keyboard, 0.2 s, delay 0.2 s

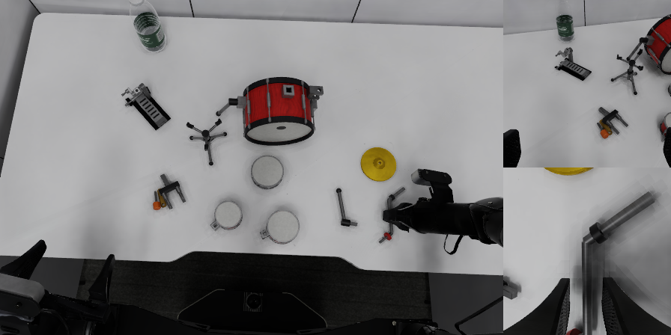R 303 846 126, -42 89 16, 90 43 -1, 21. L -263 602 27, 17 50 85, 98 1 -20, 99. Camera 864, 0 96 27, 100 0 0

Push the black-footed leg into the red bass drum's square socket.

R> d7 r17 s4 q1 l1 L> d5 r20 w16 k3 e4 j4 x41
